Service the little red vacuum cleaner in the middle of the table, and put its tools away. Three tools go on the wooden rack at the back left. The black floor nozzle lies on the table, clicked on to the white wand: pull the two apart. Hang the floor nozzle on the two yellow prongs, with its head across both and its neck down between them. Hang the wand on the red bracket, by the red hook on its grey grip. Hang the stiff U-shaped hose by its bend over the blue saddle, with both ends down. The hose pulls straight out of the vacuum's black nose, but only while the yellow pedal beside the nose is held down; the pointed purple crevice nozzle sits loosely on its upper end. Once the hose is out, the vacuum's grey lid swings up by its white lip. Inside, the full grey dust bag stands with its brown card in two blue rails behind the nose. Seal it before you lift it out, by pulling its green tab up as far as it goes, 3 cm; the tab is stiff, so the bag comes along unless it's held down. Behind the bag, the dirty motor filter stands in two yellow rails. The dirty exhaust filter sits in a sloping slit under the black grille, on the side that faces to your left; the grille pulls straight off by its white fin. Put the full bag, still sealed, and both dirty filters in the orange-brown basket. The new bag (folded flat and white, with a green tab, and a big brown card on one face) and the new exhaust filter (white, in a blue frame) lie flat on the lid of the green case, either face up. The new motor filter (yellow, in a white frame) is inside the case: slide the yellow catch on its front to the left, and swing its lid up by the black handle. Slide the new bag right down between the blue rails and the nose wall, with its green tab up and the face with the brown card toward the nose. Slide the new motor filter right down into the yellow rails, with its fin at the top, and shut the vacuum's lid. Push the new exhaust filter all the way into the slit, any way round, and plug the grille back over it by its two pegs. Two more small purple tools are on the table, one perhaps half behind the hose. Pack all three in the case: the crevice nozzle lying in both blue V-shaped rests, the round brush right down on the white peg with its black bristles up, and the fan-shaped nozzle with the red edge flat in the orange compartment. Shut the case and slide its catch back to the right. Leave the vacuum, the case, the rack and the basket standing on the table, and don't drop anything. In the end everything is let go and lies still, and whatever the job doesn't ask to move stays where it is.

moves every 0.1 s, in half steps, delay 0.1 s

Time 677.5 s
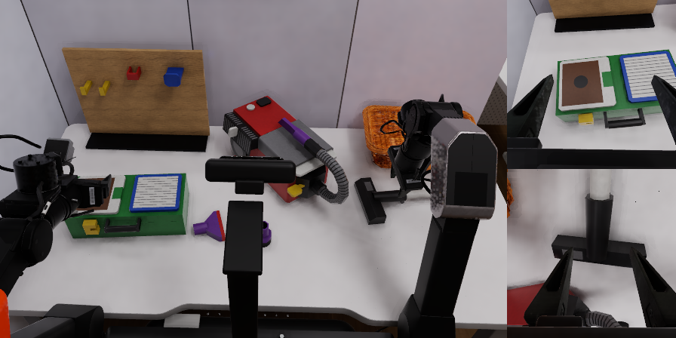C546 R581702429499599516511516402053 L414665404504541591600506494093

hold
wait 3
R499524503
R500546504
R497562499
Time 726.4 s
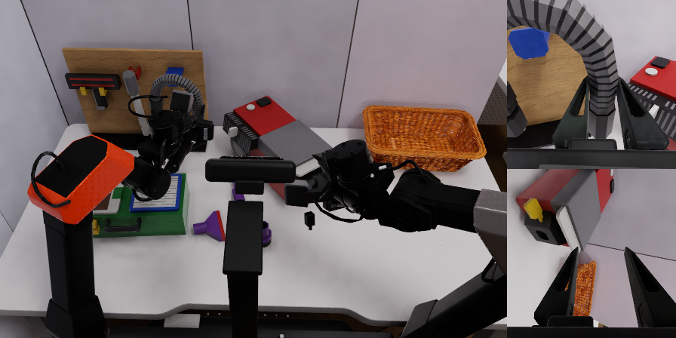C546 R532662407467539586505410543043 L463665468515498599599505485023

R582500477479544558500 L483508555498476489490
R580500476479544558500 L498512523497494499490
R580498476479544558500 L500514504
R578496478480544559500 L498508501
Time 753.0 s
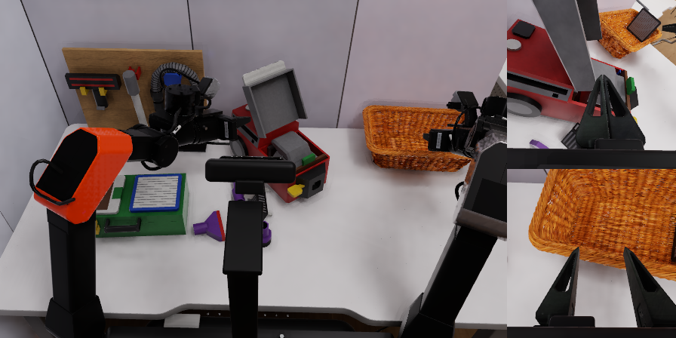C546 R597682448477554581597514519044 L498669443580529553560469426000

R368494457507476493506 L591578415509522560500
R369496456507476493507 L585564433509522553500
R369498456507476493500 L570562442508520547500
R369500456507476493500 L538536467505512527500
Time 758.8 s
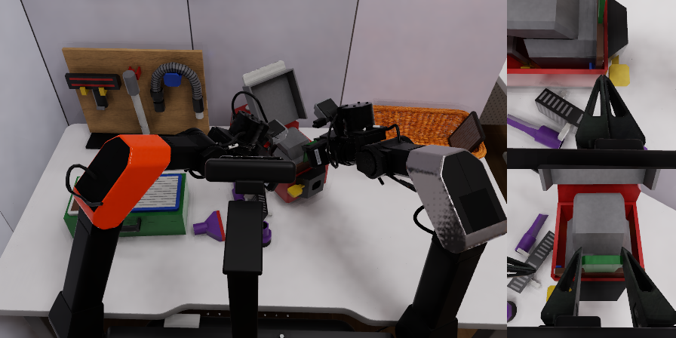C546 R529678442452549572583499556036 L512686427565563543556499417000

R500466500 L497438502511500488500
R499462503494500499490 L503448508511500488500
R498464504493500497490 L505454508510500489500
R498460504493500497490 L505454508510500489500
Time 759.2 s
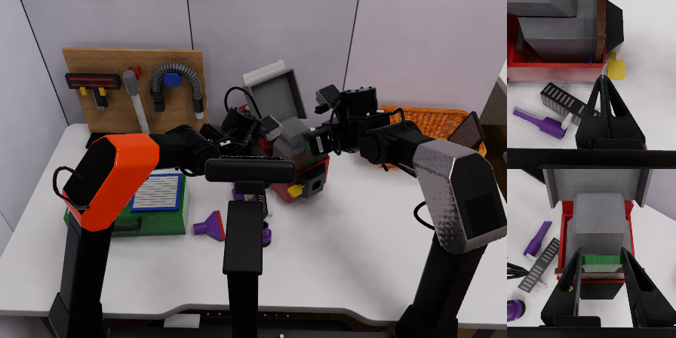C546 R529667442452550572583500556036 L510684426565562543556500417000

R498458504 L506454510510500489500
R498452501497500499490 L504462507508498490500
R498448501 L501474506506498491500
R497476499 L501486502
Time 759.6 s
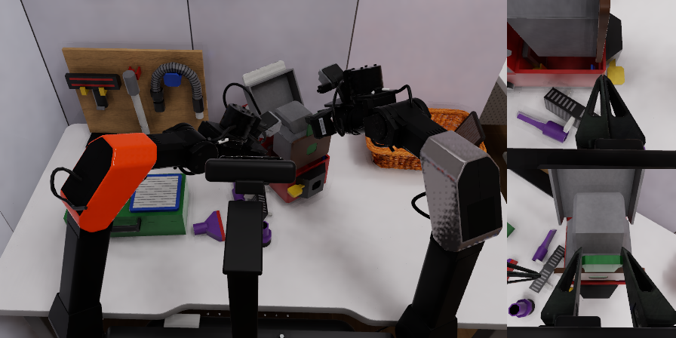C546 R529656441452550572583500556036 L511679427568558546556500417000

R498502504
R497526502493500497490
R497524502493500497490
R497522502493498497490
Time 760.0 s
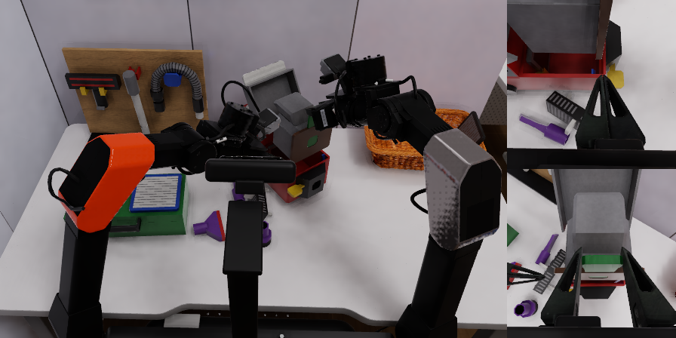C546 R529653441452549573583500555036 L511679427568557546556500417000

R498522501493498497490
R499516503
R499510503
R500506500
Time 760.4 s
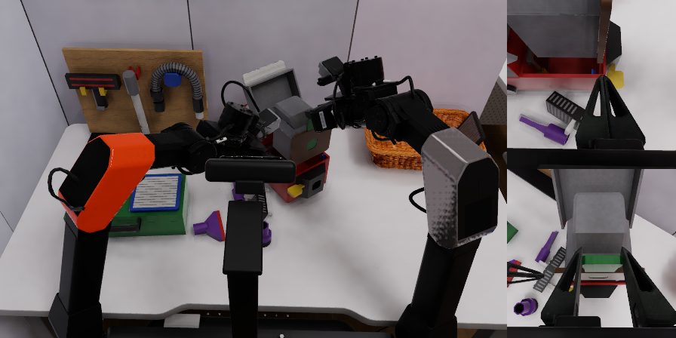C546 R529656442452551572583500556036 L511679427568557546556500417000

R500504500
hold
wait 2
R539496487503508501490 L464492492500490500500
R578492478504514500490 L431484484500480500500
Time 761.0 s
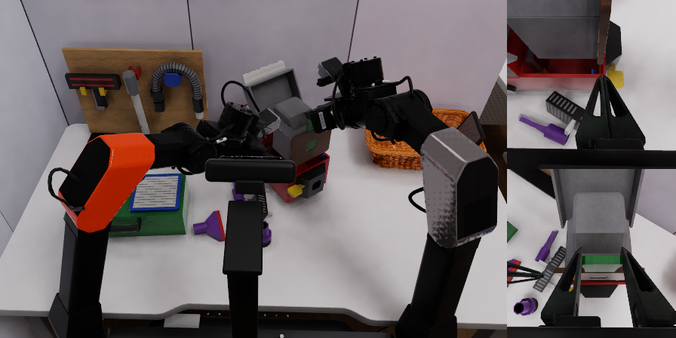C546 R530656441452551571583501555036 L510679426567558547558500418000

R620486473504524500490 L393468472500472500500
R635478475507528500490 L372454464503466498500
R641478488507530500490 L361450459503464498500
R639482501507530500490 L359450456503466498500
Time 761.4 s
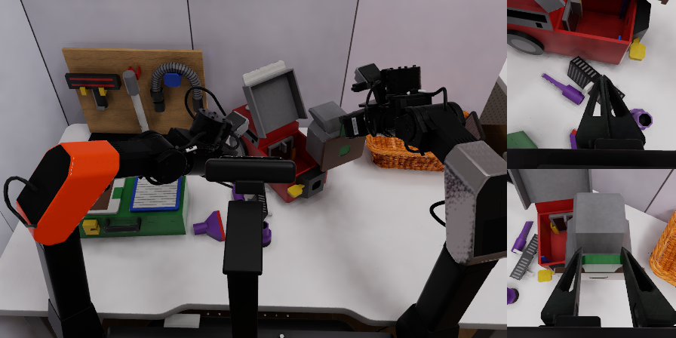C546 R554656438465551579591500540036 L488675421554559561575500434000

R636490526504530500490 L360452457502466496500
R632498545503530501490 L360454457502464496500
R627500560503530501490 L360456457503464498500
R627502567502530499490 L360456457503464498500
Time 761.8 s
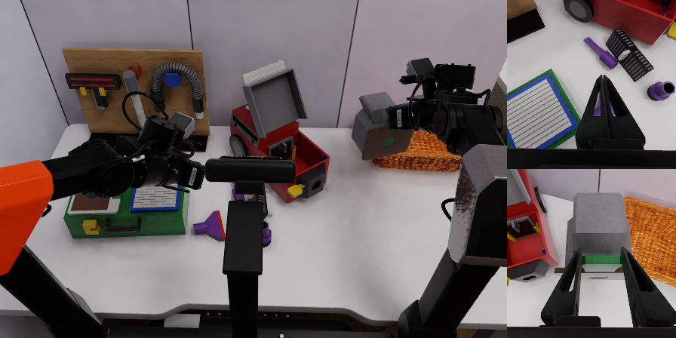C546 R580654444482548586598499521036 L461669414537559572589500454000

R626504570500528500490 L360454457505464497500
R629506571498528501490 L361452459505464497500
R629508571500530500490 L360454457505464497500
R629512571500530500490 L360456457505462497500
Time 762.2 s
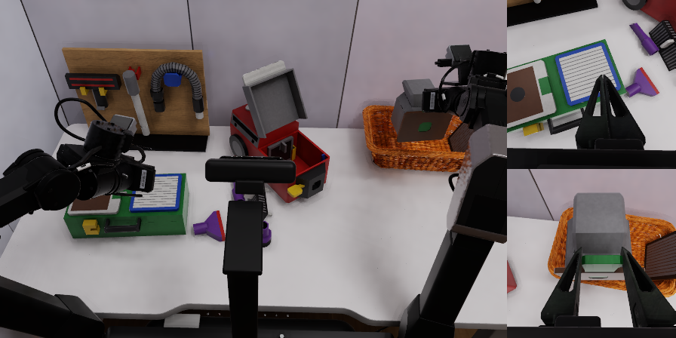C546 R604653457499547589600498502036 L435662406518559579597500477000

R599550556495522503490 L380464462503466498500
R574586543492516505490 L397472467504470500500
R534600521489508505490 L439484481503482501500
R513594502492504503490 L470492493500488500500
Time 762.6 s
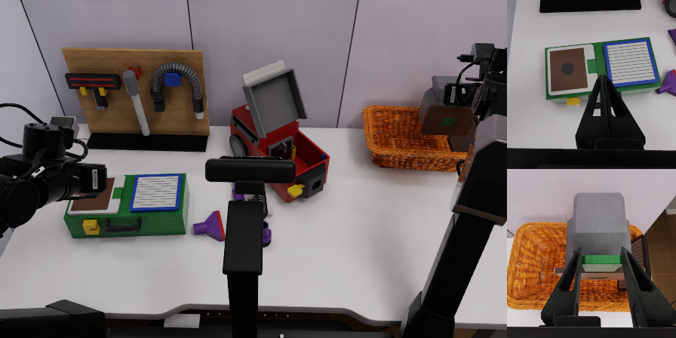C546 R619664465509549587600499491036 L416657400504557582600500495000

R501576494 L494498499
R500560493
R501546497500500500490
R502540499
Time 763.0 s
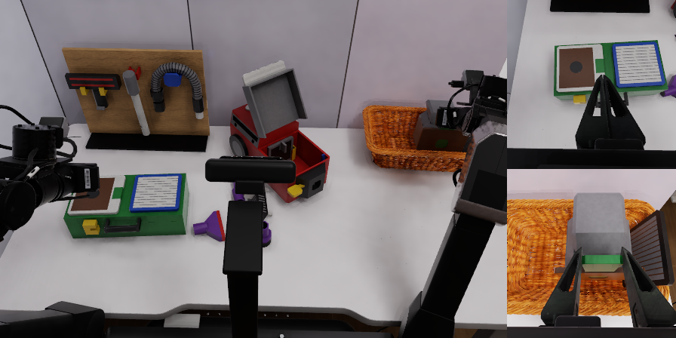C546 R618679465508551586600500491036 L415657400504557582600500496000

R501522502
R499510503
R499500503500500500521
R501500502500500500521
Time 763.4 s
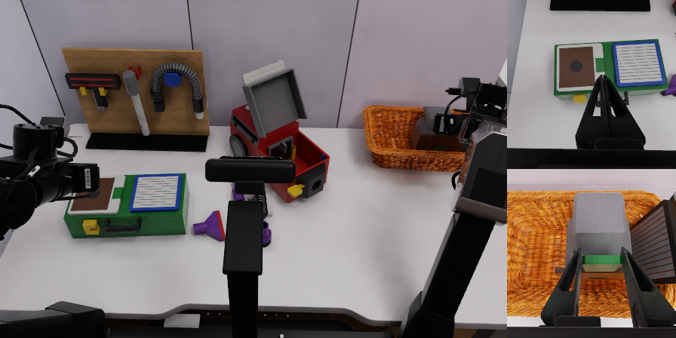C546 R618681465508551586600500491037 L415657400504557582600500496000

R503500501500500500518
R502504499
R499504498
R500504500
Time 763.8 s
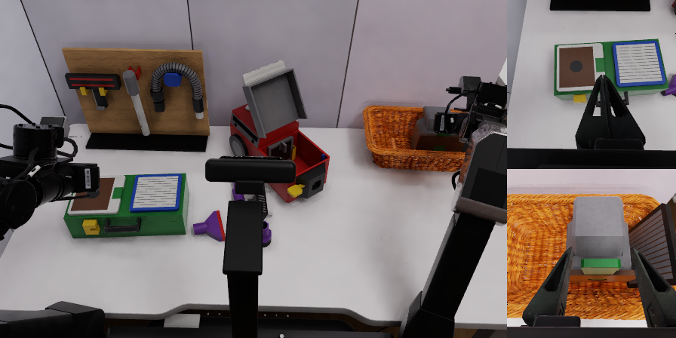C546 R618681465508550586600500491055 L415657400504557582600500496000

R500504500
hold
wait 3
R500470477
R499440456503502498500
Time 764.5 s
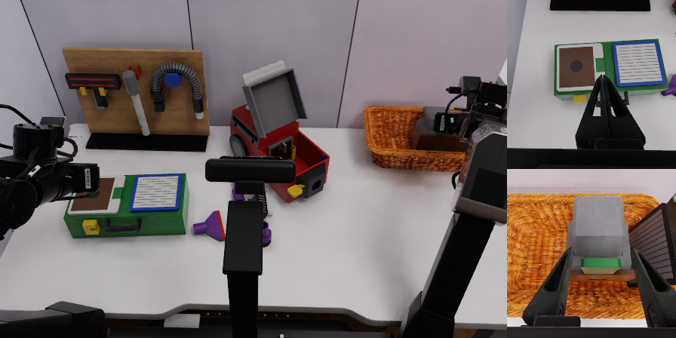C546 R618681464507552585600500491055 L415657400504557582600500496000

R472430447505496497500
R440434445503490498500
R400472461499480498492
R370504480499474498492
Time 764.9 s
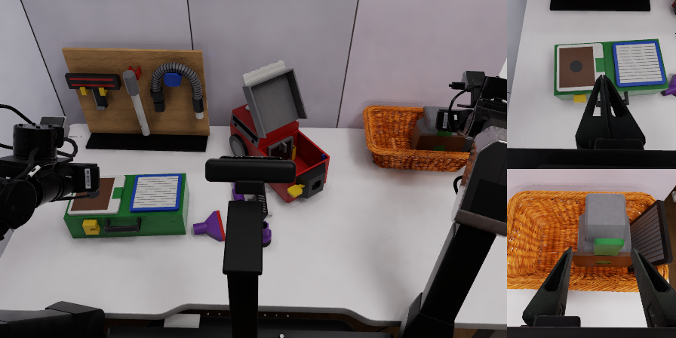C546 R609671456503551586600499497052 L415657400504557582600500496000

R358522487497472499488
R361530488494472499492
R360534491493472500490
R361538492493472500493
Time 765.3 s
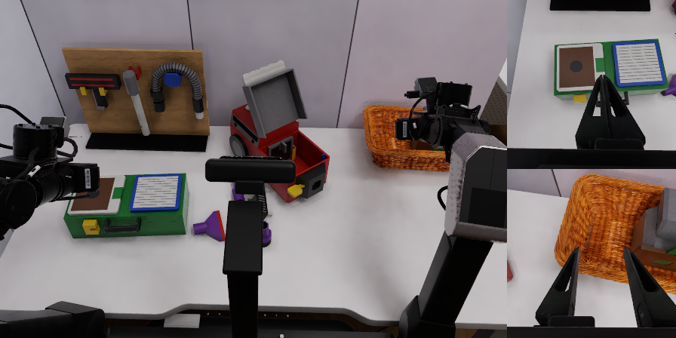C546 R581676454487554583599498516039 L415657400504557582600500496000

R361542492493470500490
R363542491493472500493
R362538494493472500500
R360536495493472500500
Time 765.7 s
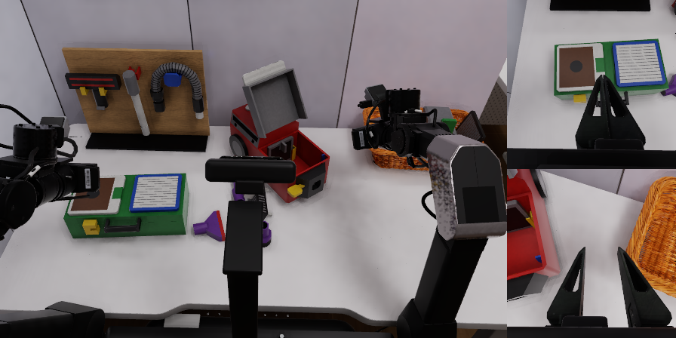C546 R554682453472556578594498535029 L415657400504557582600500496000

R361538497493472500500
R361538497493472500500
R383538497492476498500
R402536497493480497500
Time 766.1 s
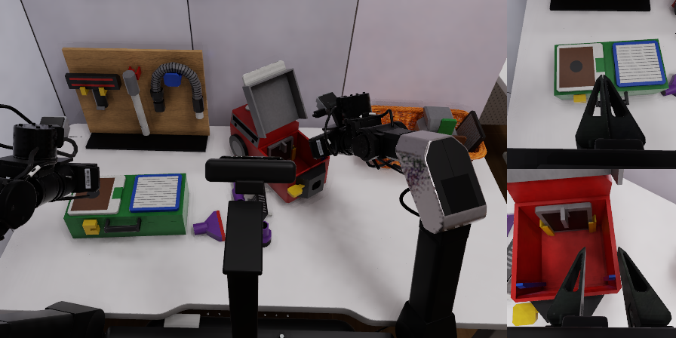C546 R529687452458559569585499552029 L415657400504557582600500496000

R446526500494490499500
R478518499
R498508501
hold
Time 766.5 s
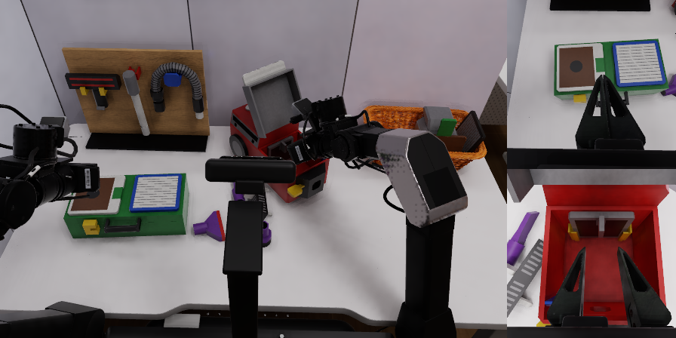C546 R521690451455561566582500557029 L415657400504557582600500496000

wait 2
R492512517
R482522532
R476536541
R473544540
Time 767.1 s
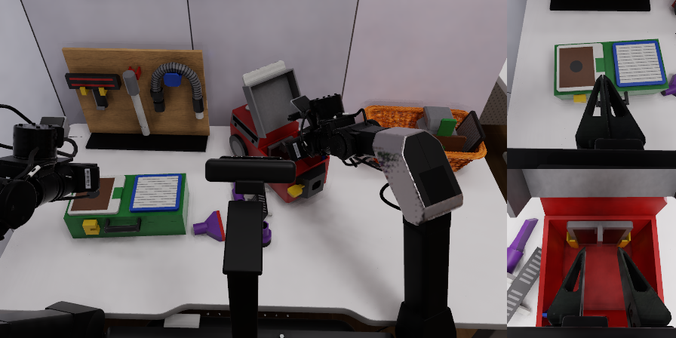C546 R519692456455560566583500556029 L415657400504557582600500496000

R478540533
R481534526
R488522515499502498471
R492514505500500500471
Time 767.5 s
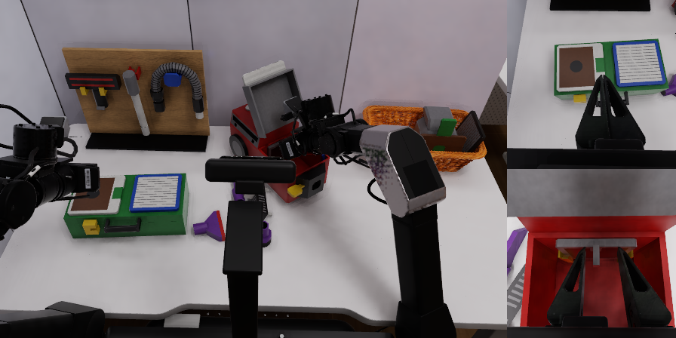C546 R516697461456560566583500556011 L415657400504557582600500496000

R494506499500498500485
R501504502500500500495
R499502503500500500495
R501502502500500500495
R503478501
R503450501503500501495
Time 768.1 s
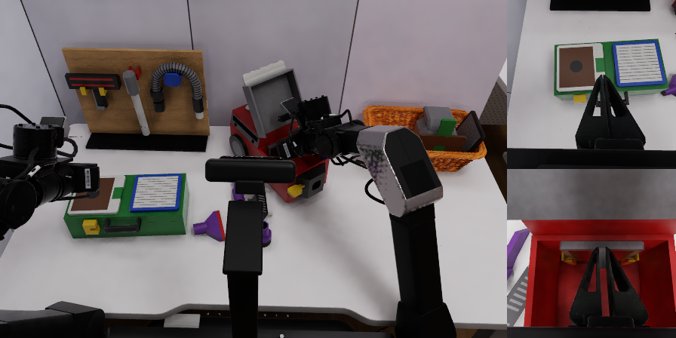C546 R515697461455561565583501556006 L415657400504557582600500496000

R503432501
R502424499
R510414489
R521408480503502501495
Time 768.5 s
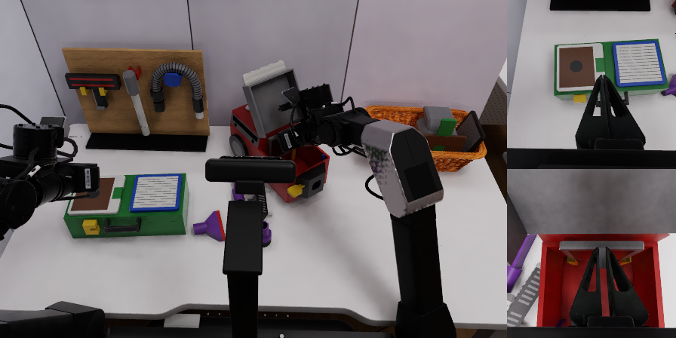C546 R516687460455561565583501556006 L415657400504557582600500496000

R520410476
R515416474504500502495
R507446481
R502472492
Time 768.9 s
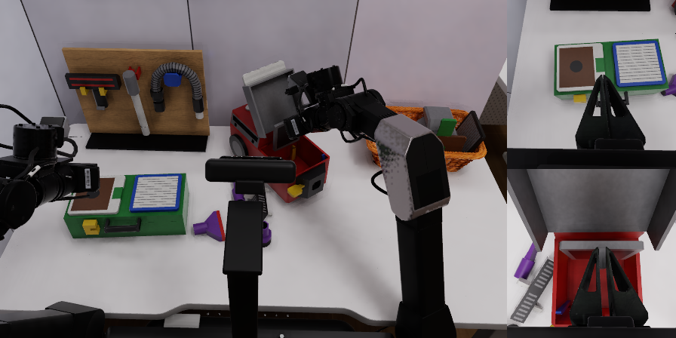C546 R519674456456561565583500556006 L415657400504557582600500496000

R501488497
R500492496
R501492497
R501494497
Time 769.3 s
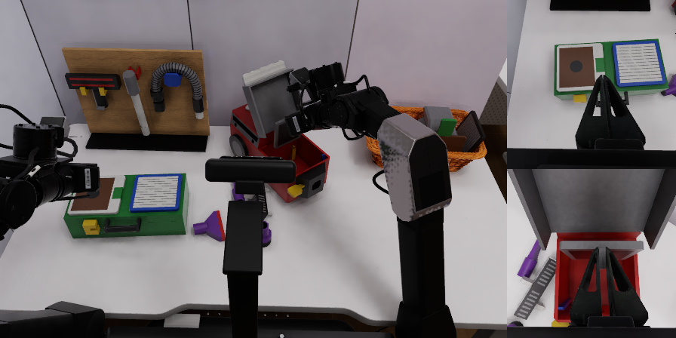C546 R519674456456561565583500556006 L415657400504557582600500496000

R499494498
R499496498
R500496500
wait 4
R524482482499504498495
R548462468499510498495
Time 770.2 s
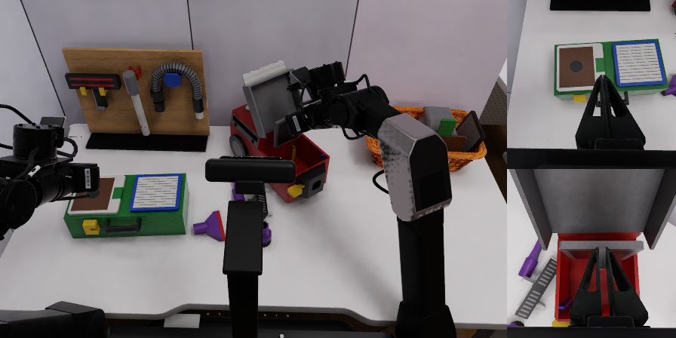C546 R520673455456562565583501556006 L415657400504557582600500496000

R581432457501516502495
R603412453504520502495
R623422466506526501495
R630436483506530501495
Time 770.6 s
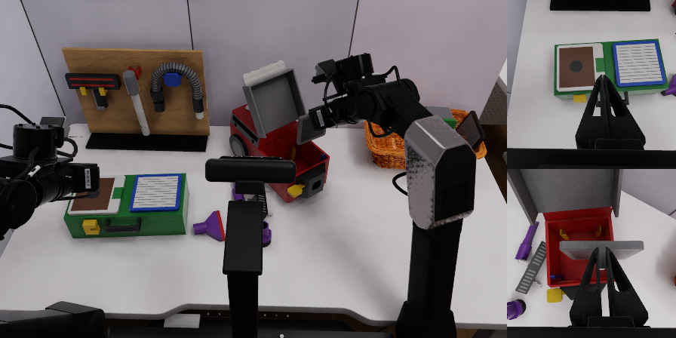C546 R538661448465562570590500545006 L415657400504557582600500496000

R633476516502532499495
R629510545499534498495
R618542568497532499495
R607562582496532500495
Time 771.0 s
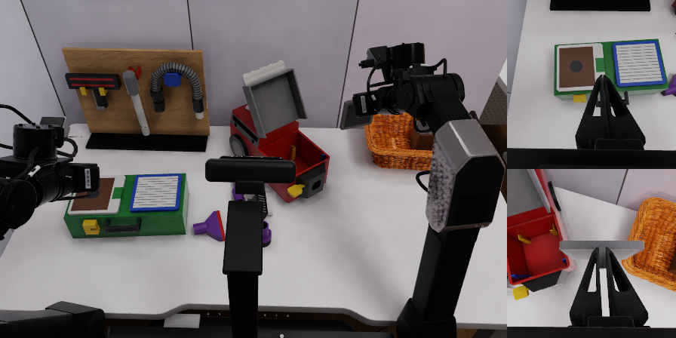C546 R564658454482560578597500523006 L415657400504557582600500496000

R600574586493530500495
R597580588493530500495
R596580591496530500495
R596582591496528500495
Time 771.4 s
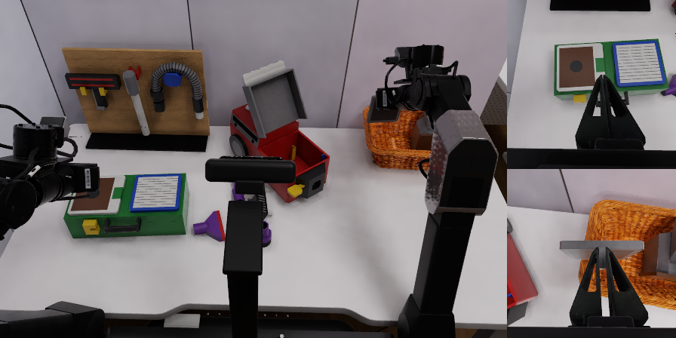C546 R583668470498560580600500503006 L415657400504557582600500496000

R577598570493522500495
R556616552493516500495
R524616523491508501495
R508598502496502500495
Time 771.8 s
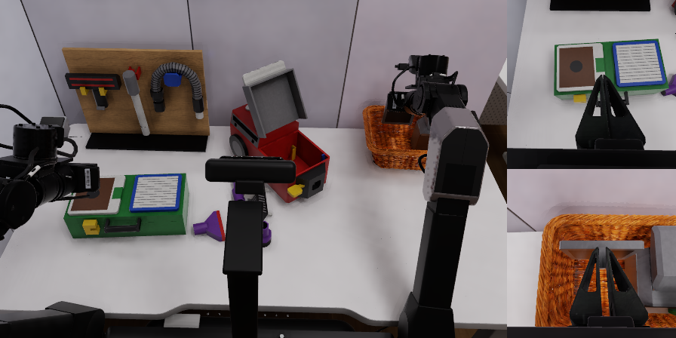C546 R594685481507561579600500491006 L415657400504557582600500496000

R501578494497500499495
R501568494496500500495
R501532497497500499514
R503504498500500500508
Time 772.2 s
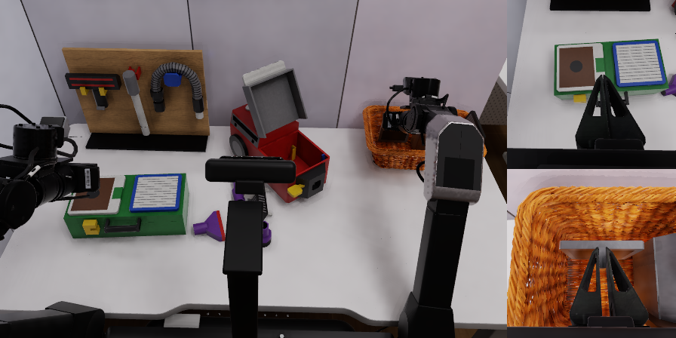C546 R594696481507562578600500491007 L415657400504557582600500496000

R503496498500500500518
R503500498500502500511
R502506499500502500507
R501508497
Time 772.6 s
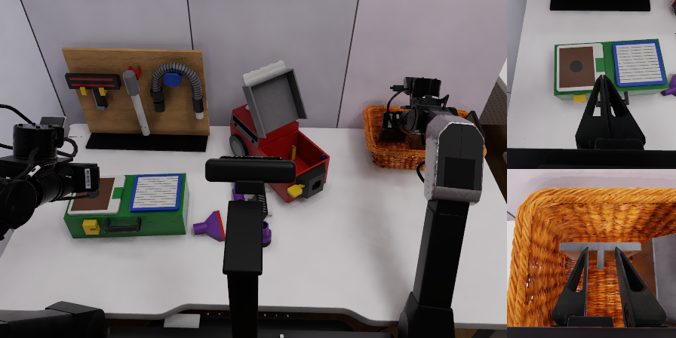C546 R594694481507560579600500491025 L415657400504557582600500496000

R501508497
R501510497
R501508497
R499506498
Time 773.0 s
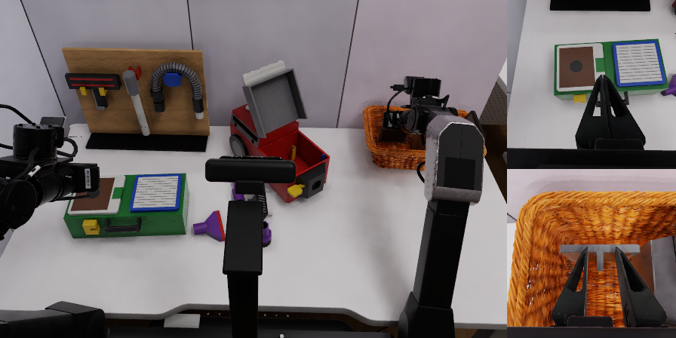C546 R594695481507560579600500491025 L415657400504557582600500496000

R500504500
hold
hold
R498472482 L506516513492518510514
R497442464 L509534525484536519510
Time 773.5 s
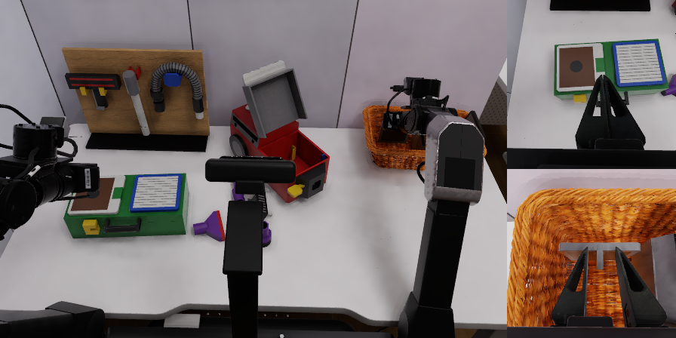C546 R594695480507562578600500491025 L417657400508558581599503488003

R479414454504492495500 L503548538475542525521
R462400453506486491500 L502554541473546529513
R417416462505468481500 L504556545471550530522
R377432473504452472500 L508558542469554529515
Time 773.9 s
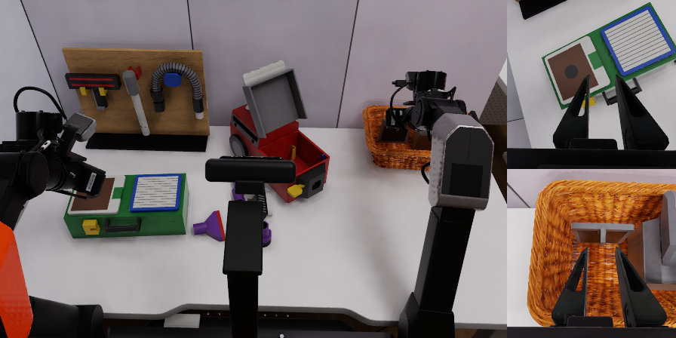C546 R588683471504562578600493501025 L418666406520572566586519453030

R359450470504444469500 L512558542469554529522
R365460464503444467500 L515558543469556529515
R369462452503444467500 L516558542469558529513
R370458446506442468500 L515560543469558529506
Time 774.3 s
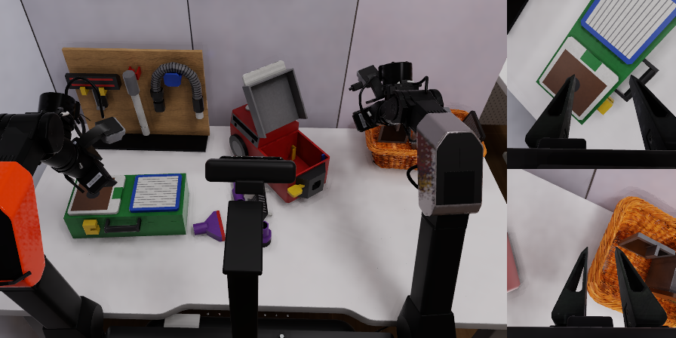C546 R558676463485564576584468543025 L421676414525589539550523416054

R377456438510440468500 L515560543470558531500
R378458432512440469500 L516562542470558531500
R383460422512440469505 L513552536475550527500
R389460416513438468505 L510542531477542524500
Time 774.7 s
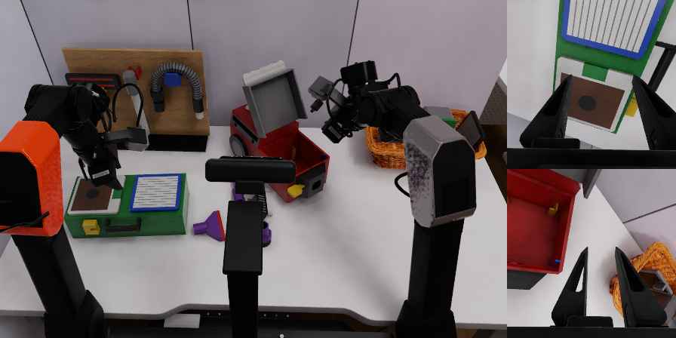C546 R537671451471565570555451568027 L423684420517597518514516402056

R397458406516438469500 L507526519487524513500
R403458400519436470500 L505514511493508504500
R401468401523434472500 L501506502
R400478404525436473500
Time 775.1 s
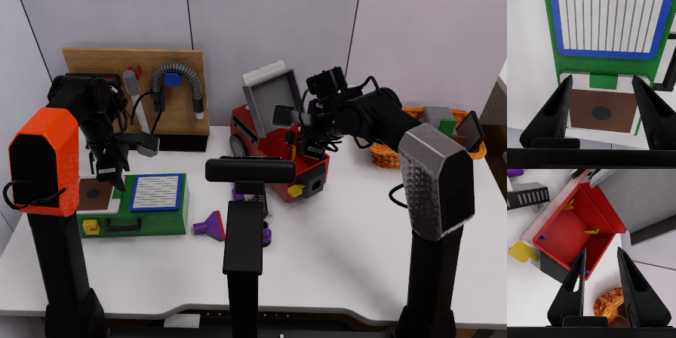C546 R517665433456565562508434575029 L423688423513599511504510401056

R388508421528440478500
R375536439531442481500
R375562458532452487500
R377578468532460494500
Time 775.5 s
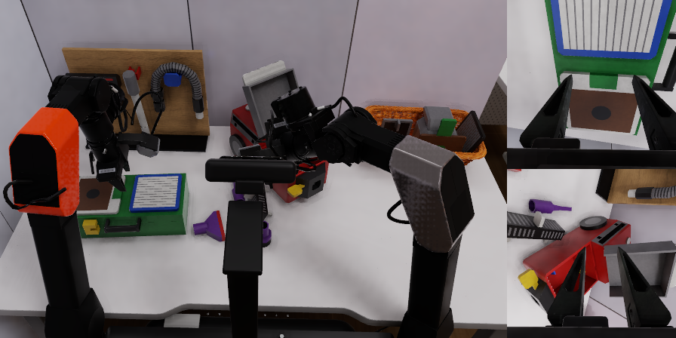C546 R494667421441557557473420553029 L423688423513599511503510401056

R387592478532468499500
R393600484532472502500
R413604481528478504500
R430604475526482507500
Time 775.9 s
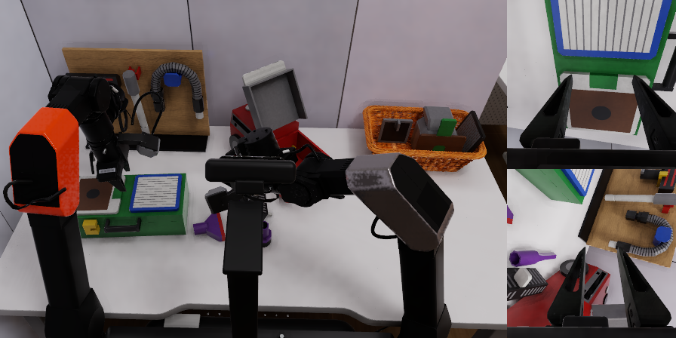C546 R474680419428540557469408525029 L424688423513599511503510401056

R455598462524484509500
R472590451524486509500
R494572445522490510500
R506558442522490510500
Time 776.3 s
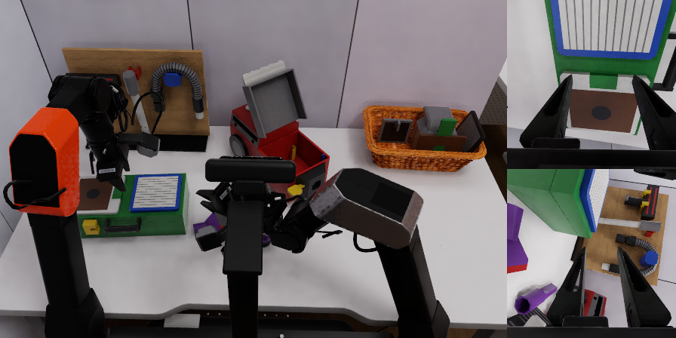C546 R468694410419519556479402503029 L424688423513599511503510401056

R507538462514494503500
R502526485
R498510497
R498502497
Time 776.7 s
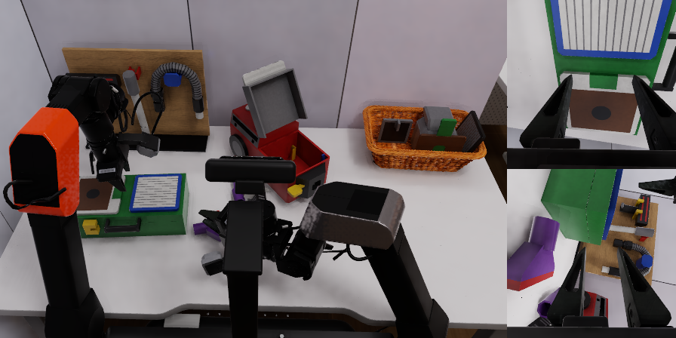C546 R469699407419518555479402499029 L424688423513599511503510401056

hold
R498498497
R496498498
hold
hold
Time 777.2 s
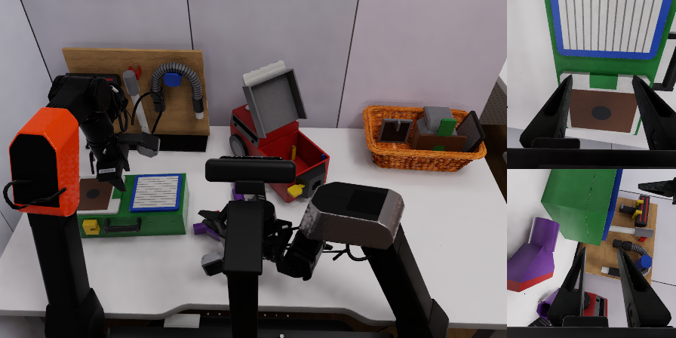C546 R468699406418517555479402499029 L424688423513599511503510401056

hold
L502520499492500503500
L505542497485500502500
L505552497482500502500
L504552500484498501500
L503534501493498500500
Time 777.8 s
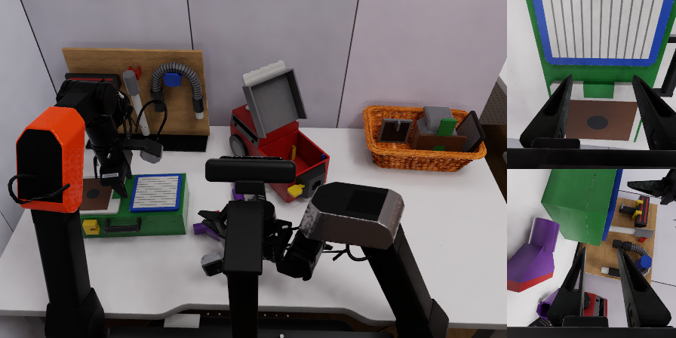C546 R468699406418517555479402499029 L424695422511599502503502400056

L500522500
L511512503
L522508505
L538504505
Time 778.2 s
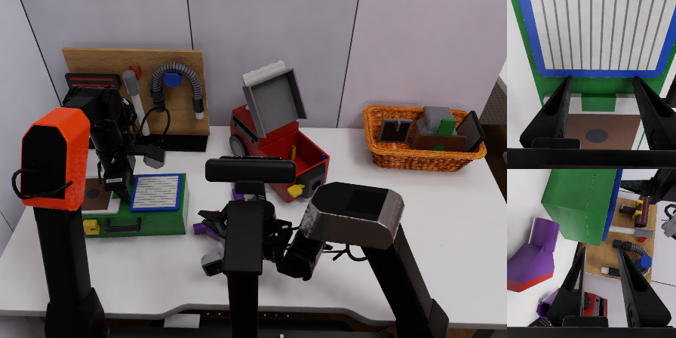C546 R468699406418517555479402499029 L426698422511599501503500400056

L547502504
L553502505
L554502504
L528476504506502499500
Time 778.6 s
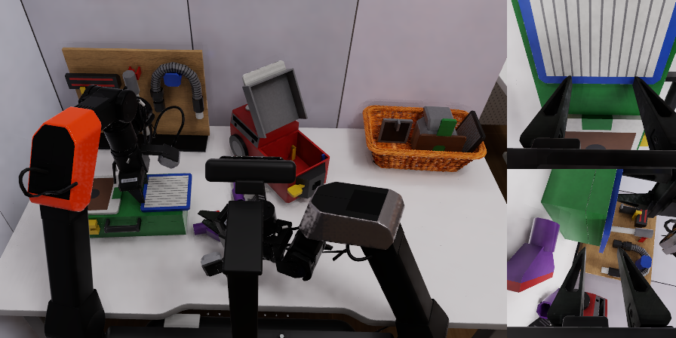C546 R468699406418517555479402499029 L435698422511599501504500400056

L502450503514500496500
L490440504516498495500
L489438502516500495500
L494464501510500496500
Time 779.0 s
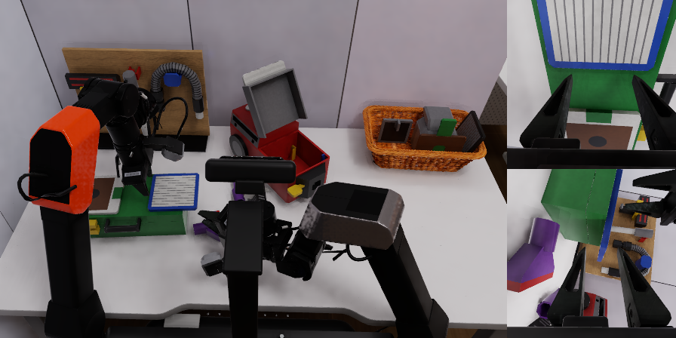C546 R468699406418517555479402499029 L435689423513599508502508400056

L497484502
L497496502
hold
hold
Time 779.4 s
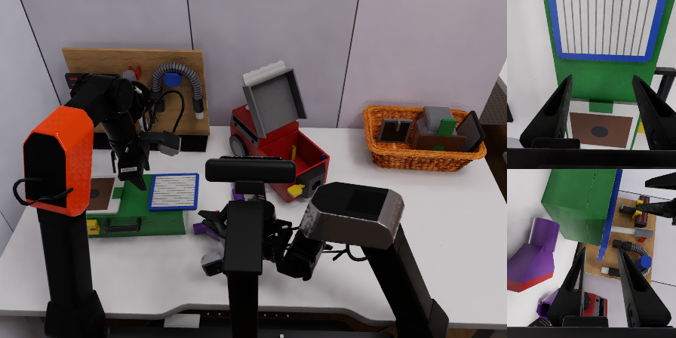C546 R468699406418517555479402499029 L435687423514599510503510401056

hold
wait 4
R480498510
R462496519499500503500
R459496528
